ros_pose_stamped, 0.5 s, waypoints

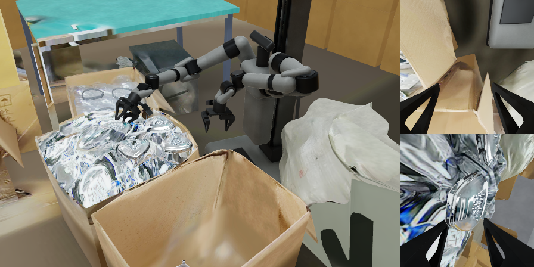R 682 67 619, 66 55 -50, 39 32 86, 58. L 289 186 565, 13 8 -99, -99 3 -13, 89. Camera 838 1499 1514, -28 -78 -56, -94 34 0
right_pose: {position: {x: 0.6823, y: 0.0667, z: 0.6191}, orientation: {x: 0.368, y: 0.786, z: 0.450, w: 0.212}}
right_gripper: {position: 0.0585}
left_pose: {position: {x: 0.2893, y: 0.1859, z: 0.5652}, orientation: {x: -0.697, y: 0.713, z: -0.019, w: 0.076}}
left_gripper: {position: 0.0892}

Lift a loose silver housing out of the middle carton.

right_pose: {position: {x: 0.6894, y: 0.0746, z: 0.6273}, orientation: {x: 0.365, y: 0.786, z: 0.450, w: 0.213}}
right_gripper: {position: 0.0508}
left_pose: {position: {x: 0.2968, y: 0.1875, z: 0.6333}, orientation: {x: -0.667, y: 0.730, z: -0.049, w: 0.142}}
